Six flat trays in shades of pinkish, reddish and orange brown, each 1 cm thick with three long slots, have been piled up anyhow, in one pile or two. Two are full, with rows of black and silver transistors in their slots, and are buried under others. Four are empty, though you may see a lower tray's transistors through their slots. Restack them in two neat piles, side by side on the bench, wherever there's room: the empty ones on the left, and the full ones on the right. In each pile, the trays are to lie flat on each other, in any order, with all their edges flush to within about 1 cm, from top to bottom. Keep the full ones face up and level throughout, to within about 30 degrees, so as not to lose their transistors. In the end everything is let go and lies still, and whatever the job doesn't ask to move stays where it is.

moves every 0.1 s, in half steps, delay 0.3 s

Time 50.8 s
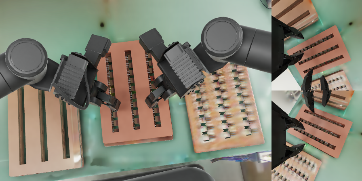C575 R511710305487599496583513554066e590620284 L468708299515599499594486468066e397620261

R499516496 L505516497
R496506497 L506510497
R490502499 L512504498
R486502498 L516502500
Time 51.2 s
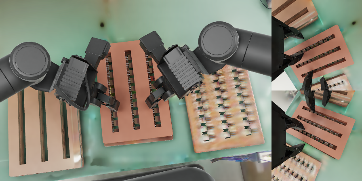C575 R511714304487599496583513554066e589622284 L468713299515599499594486468066e398622261

R473498490499498504500 L529498496
R464492483 L540494491498502498500
R468492484 L538494491
R464490483497496506500 L540492489499502494500
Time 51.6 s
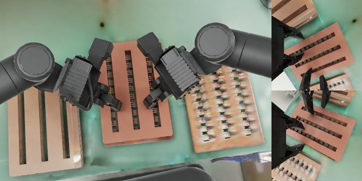C575 R509715304486599496583513554066e587622284 L471714300514599499594486468066e399623261

R466474483497496508500 L538476491499502492500
R468460486497496508500 L536460491499502492500
R462450485497498510500 L530450490499502492500
R457448488499498510500 L523448493499502490500
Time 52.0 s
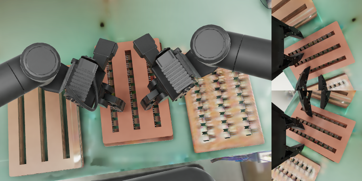C575 R508714303489599497583511554067e586623284 L471714299512599499594489468068e400623262

R436448481501498510500 L500448486499502490500
R418446477501496510500 L481448479499502492500
R407454471501496510500 L469456476499502492500
R405462469501496510500 L465464475501504492500e457488460
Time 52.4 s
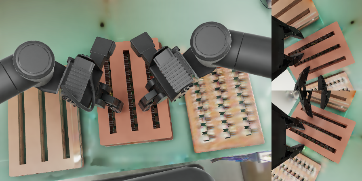C575 R505708302489599497583511554068e585622286 L468707297512599499594488468068e396620260

R414468468499496510500 L473470474499504490500e463492461
R416474466499496510500 L473476474499502490500
R410476466501496510500 L469480474499502492500
R414480466499496510500 L473482474499502492507
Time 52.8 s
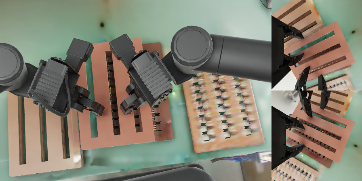C575 R492703298487599498583512555068e578623288 L455702293512599499594489468068e387616252

R416484464499496508500 L475486472499502490500
R410484464499498508500 L472486472499502490500
R414486462499496510500 L475488472499502492500
R416486464499496510500e444496511 L477488475499502490500
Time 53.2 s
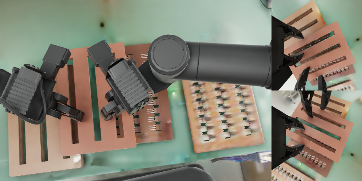C575 R479701294486599500583512555068e569625289 L442701289512599500594489469068e380613244

R412486462499498510500e438492510 L473490474499502490500
R414484466501496510500 L477490477499502490500
R416488466501496508500 L479492477499502490500
R414488466499496508500 L479494477499502490500
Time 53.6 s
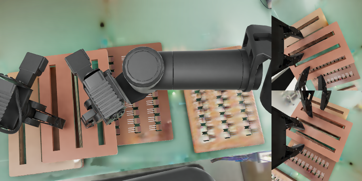C575 R466702289484599501583513555068e558627290 L429701284512599500594489469068e375609235

R420490467499496510500 L485496478499502490500
R441488474499498510500 L506494485499502490500
R449490475497498508500e467486504 L514494488499502490500
R449490477499498508500e465482505 L514496490499502490500
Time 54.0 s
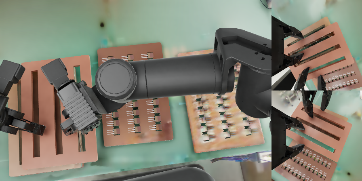C575 R454703285483598502582513556068e548627290 L417702281512599500594489469068e372606228

R448488481501496508500 L515496490499502490500
R454488482499496508500 L521496491500502488500
R458486482499498508500 L525496491500504488500
R466486485499498508500 L533492494499504490500
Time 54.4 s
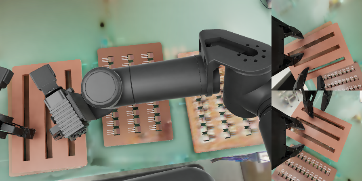C575 R449704282482598502582513555068e542626290 L412703279512599500595489470068e370604224

R468488486497498508500 L535494495499502490500
R466492485497498508500 L533498494500502488500
R464492483497498508500 L533502494500504488500
R464492481499496508500 L533502496499504490500
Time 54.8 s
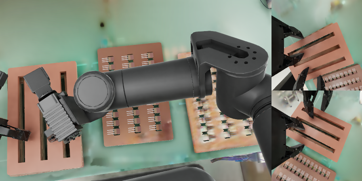C575 R446704282482598503582513555068e539626289 L409704278511599500595489470068e370604222

R468490484499496510500 L537498497499502490500
R472486484497498510500 L541494497500502488500
R474484486497498508500 L542494500500502488500
R476484487497498508500 L544492500500502488500
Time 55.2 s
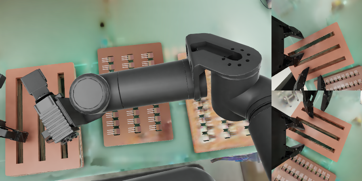C575 R444706281482598503582513556068e537627288 L407706277511599500594489469068e370604221

R476482487497498508500 L544492500500502488500
R476482487497498508500 L544492500500502488500
R476482487497498508500 L544492500500502488500
R475482489497498508500 L544492500500502488500
